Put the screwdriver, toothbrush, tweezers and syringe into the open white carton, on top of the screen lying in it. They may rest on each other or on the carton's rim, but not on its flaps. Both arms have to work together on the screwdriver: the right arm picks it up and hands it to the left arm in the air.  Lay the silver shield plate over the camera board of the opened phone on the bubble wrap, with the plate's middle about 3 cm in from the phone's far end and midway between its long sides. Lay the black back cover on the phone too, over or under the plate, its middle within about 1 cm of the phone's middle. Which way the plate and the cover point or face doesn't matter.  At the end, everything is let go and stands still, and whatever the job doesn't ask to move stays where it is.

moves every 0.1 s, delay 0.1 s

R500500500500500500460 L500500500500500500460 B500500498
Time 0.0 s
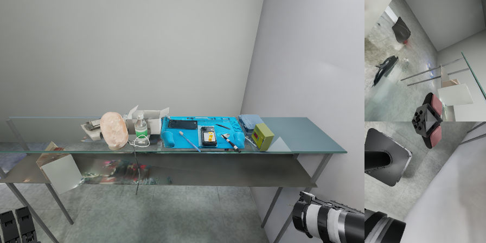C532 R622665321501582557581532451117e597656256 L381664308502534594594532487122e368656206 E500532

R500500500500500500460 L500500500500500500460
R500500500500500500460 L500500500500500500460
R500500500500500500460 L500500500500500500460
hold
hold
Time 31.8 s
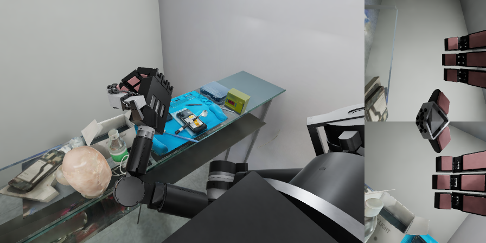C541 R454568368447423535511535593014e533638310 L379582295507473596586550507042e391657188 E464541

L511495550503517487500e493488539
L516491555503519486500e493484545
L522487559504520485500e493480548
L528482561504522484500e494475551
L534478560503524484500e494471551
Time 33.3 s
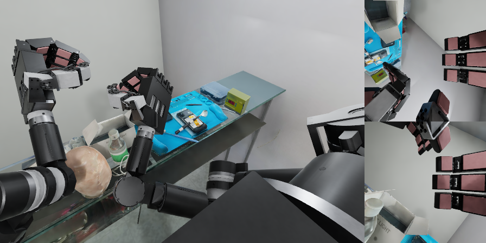C541 R454568368447423535511535593014e533638310 L437550366557433548549480415042e389612250 E464541

L523487505499507494500e505482510
L513493503500504497500e503489506
L505497501e501496502
hold
hold
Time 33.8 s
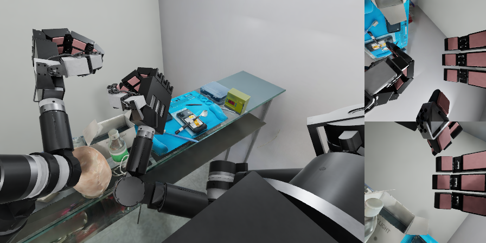C541 R454568368447423535511535593014e533638310 L446545367556430544539476411042e391605254 E464541

hold
hold
R500500500500500500520
R500500500500500500520
R500500500500500500506
hold
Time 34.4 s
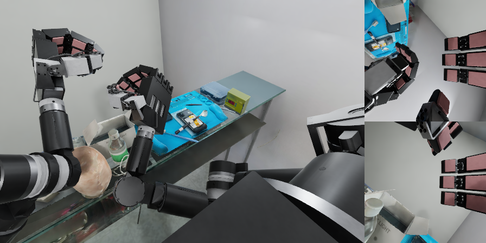C541 R454568368447423535511535593035e533639310 L446545367556430544539476411042e391605254 E464541

hold
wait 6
R501500502e502502502
R502503510501498498500e508506507
R504506519503496497500e518512513
R509508527504495496500e526517518
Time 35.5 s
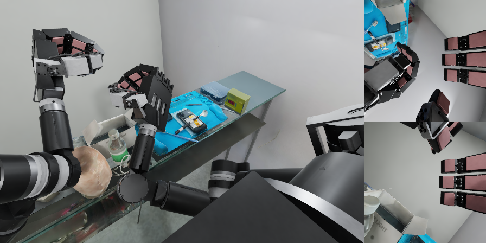C541 R455569371445423533509533594034e536640312 L446545367556430544539476411042e391605254 E464541

R513510530505494494500e534519521
R517511530507492493500e542521523
R520511526508491492500e548521523
R524511520509491490500e553519522
R525510512510491490500e555515520
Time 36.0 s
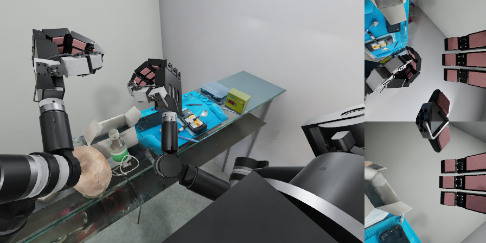C541 R462573384431429513497521598034e557650323 L446545367556430544539476411042e391605254 E464541

R524510505510490489500e557512518
R523511498509490488500e555508514
R521511492509491489500e550505511
R517510490508493490500e542502509
R513508492505495492500e531500506
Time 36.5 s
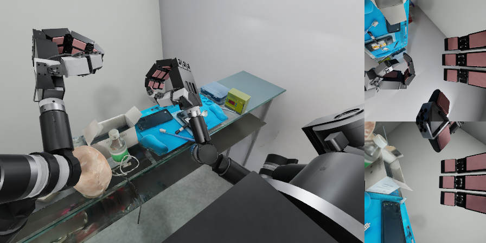C541 R474578383418444488482506598034e584655330 L446545367556430544539476411042e391605254 E464541

R508505494503497495500e518500503
R503502498e507500501
hold
hold
hold
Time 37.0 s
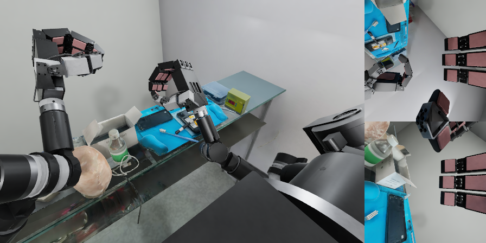C542 R476580381415450483478503598034e592655332 L446545367556430544539476411042e391605254 E464541

hold
R499502500500499499500e502499502
R498506502502499496500e506498506
R497511505505498491500e512496511
R497517507507497486500e517493516
R499522510509497483500e522490520
R502526512510497480500e526488522
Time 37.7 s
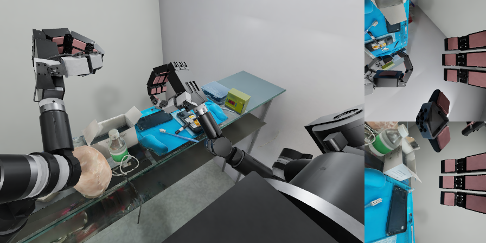C542 R475586383409467475474499597034e598653337 L446545367556430544539476411042e391605254 E464541

R507531515512497477500e529485524
R512534515512496476500e532482524
R519536518512497475500e533480522
R525536519512497475500e535478521
R531534519512497475500e535476519
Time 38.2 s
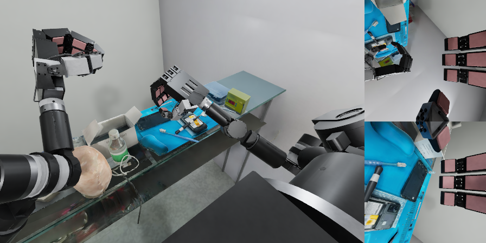C542 R481605391407517467466492594034e614644349 L446545367556430544539476411042e391605254 E464541

R536532518510496476500e535474517
R541529521511497477500e532475513
R539525516508497479500e528477510
R537519514507498482500e524479508
R533514511507498485500e520483505
